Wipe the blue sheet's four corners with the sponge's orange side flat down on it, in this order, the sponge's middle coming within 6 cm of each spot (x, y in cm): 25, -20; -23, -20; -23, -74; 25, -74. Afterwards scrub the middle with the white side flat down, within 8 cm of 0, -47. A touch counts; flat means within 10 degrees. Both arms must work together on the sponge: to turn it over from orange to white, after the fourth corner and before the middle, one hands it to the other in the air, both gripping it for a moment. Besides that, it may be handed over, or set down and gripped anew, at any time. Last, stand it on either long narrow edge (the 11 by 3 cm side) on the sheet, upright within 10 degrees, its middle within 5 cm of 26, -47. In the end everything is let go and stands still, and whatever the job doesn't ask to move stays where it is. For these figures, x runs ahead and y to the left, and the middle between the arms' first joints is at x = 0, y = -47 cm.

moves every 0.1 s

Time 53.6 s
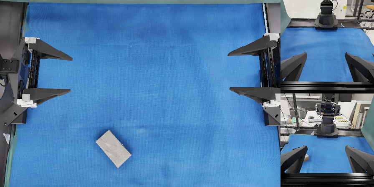C577 R548627289400501502502495600069 L462634292599516497497498400068

L502507495500501501500
L505514491501502501500
L510529479502506503500
L514541470502508506500
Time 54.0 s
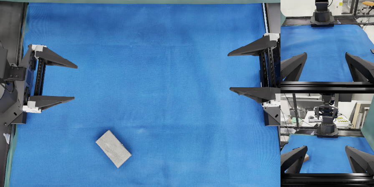C577 R548627289400501502502495600069 L465641287598519491491501400068

L517551464503514510500
L511536476502511508500
L513539476505514509500
L514544471508520513500
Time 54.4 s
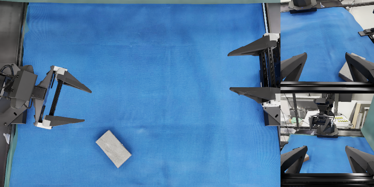C577 R548627289400501502502495600069 L469657275591533476474501404068

L516546467509525515500
L517540470509527515500
L516537472509528514500
L515532475509528514500
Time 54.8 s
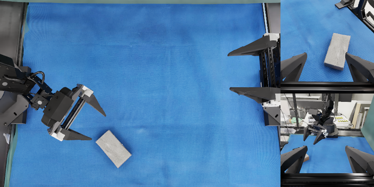C577 R548627289400501502502495600069 L473674263570554453444500417068

L514529477509527513500
L511520484508521510500
L510512490506515506500
L507503496503508502500
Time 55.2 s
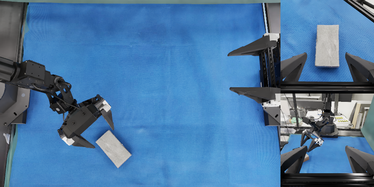C577 R548627289400501502502495600069 L475682257550566444427497432068

L507497500501503499500
L506494501
L506493502
L506492502
L506492502
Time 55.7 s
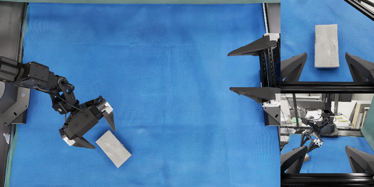C577 R548627289400501502502495600069 L476683257547567443424497435068

L505494502
L504494502
L502495501
L502496501
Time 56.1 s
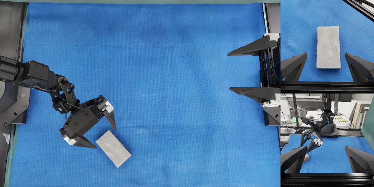C577 R548627289400501502502495600069 L476682257548567443425498434068

L501498500
hold
hold
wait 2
L501506497
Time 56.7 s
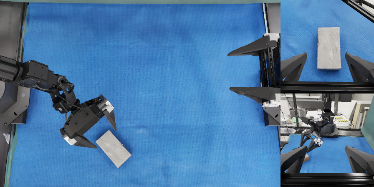C577 R548627289400501502502495600069 L477681257549566443425498434068

L502512495
L502521492
L501526489
L500526490
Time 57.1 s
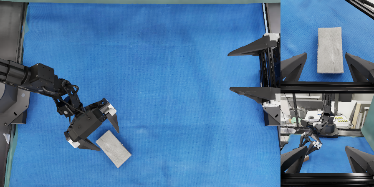C577 R548627289400501502502495600069 L479687255550565443425500434068

L499525493
L499523494
L499523494
L499521495
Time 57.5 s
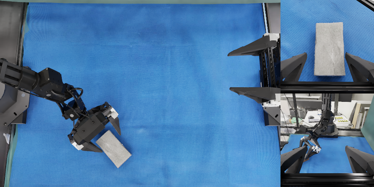C577 R548627289400501502502495600069 L479693254550566444425499433068

L498520494
L498514495
L497509496
L497505497
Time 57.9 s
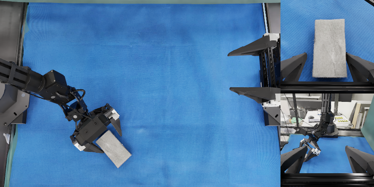C577 R548627289400501502502495600069 L480696254550566444426499433068

L497504497
L496505497
L497503497
L498502498
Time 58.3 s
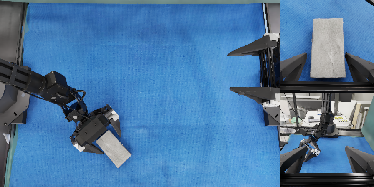C577 R548627289400501502502495600069 L479697253549566443425498434068

L498501499
hold
hold
L500500500500499500466
L500500500500499500466
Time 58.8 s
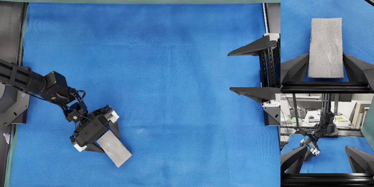C577 R548627289400501502502495600069 L479697253549566443425498434051

L499500500500499500480
L499501501500500500490
L499501501500500500490
L498501500500500501490
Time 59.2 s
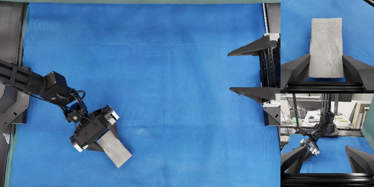C577 R548627289400501502502495600069 L479697252549566443425498434046

L496494506500498501490
L495487512500497501490
L489475528500489499490
L485467545500482499490
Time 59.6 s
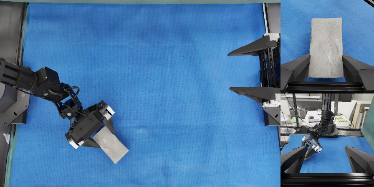C577 R548627289400501502502495600069 L476693258552567446430497429046

L478475561500474499490
L473486571501470499490
L471495574500466500490
L470498573500465500490
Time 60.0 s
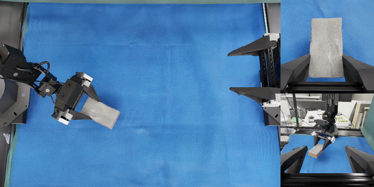C577 R548627289400501502502495600069 L467687282568566469459498409046

L471500570500464500490
L471500567500465500490
L472501564499464500490
L473501562499464500490
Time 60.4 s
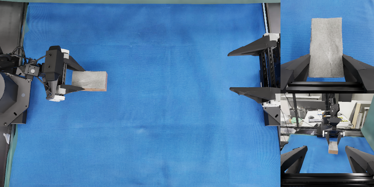C577 R548627289400501502502495600069 L458687305576566500501499400046

L473501560499465501490
L472501560499465501490
L472506559500465501490
L472511557499465500490
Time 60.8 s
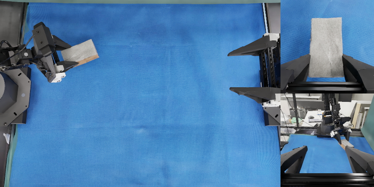C577 R548627289400501502502495600069 L449688326569566530541499409046

L474520552498468500490
L475526549498472500490
L479529543499478500490
L483528540501483500490
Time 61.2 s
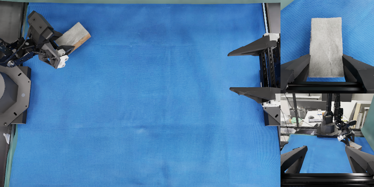C577 R548627289400501502502495600069 L441696342557567549567498425046

L488519532501488500490
L490510526500490500490
L488506523499491501490
L485506521498490501490
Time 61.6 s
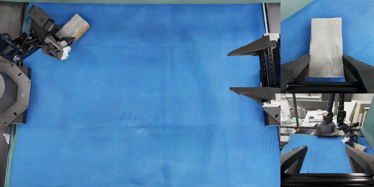C577 R548627289400501502502495600069 L440698350554564555573498431046

L487507514498492501490
L490506508498495502490
L491506504498496502490
L491507504498496502490
L491506504498496502490
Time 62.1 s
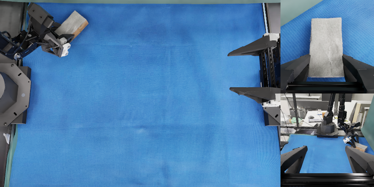C577 R548627289400501502502495600069 L439698352552564556574498433046

L491506504498496502490
L491506504498496502490
L491506504498496502490
L492506503498497502490
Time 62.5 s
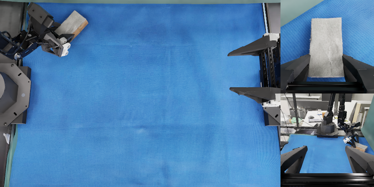C577 R548627289400501502502495600069 L439698352552564557575498434046

L492506503498497502490
L492506503498497502490
L492506503498497502490
L492506503498497502490
L492506503498497502490
L493498499498498502490
L495490493497500502490
L503475477498507501490
L511464461499513501490
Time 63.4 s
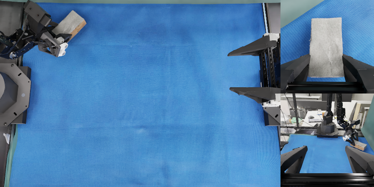C577 R548627289400501502502495600069 L439693348553566554573498431046

L521472440500523500490
L525487427499529500490
L526498422499533501490
L526501422499535501490
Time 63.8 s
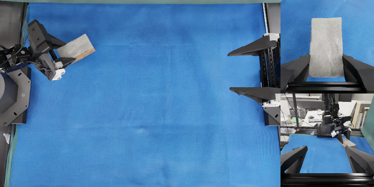C577 R548627289400501502502495600069 L448687323568565532544498410046

L521502421500535501490
L516502421500535501490
L507502420500535501490
L500502421500535501490
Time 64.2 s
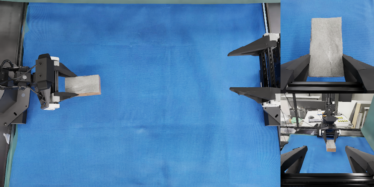C577 R548627289400501502502495600069 L454687298575565504507498400046

L489502422500535501490
L481502423500535501490
L475504425500535501490
L472507427501535501490
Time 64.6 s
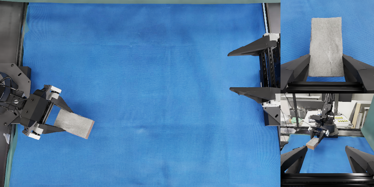C577 R548627289400501502502495600069 L449687270570565471464498407046

L474516437501530501490
L478522445501525500490
L484527454500520500490
L487530458500517500490
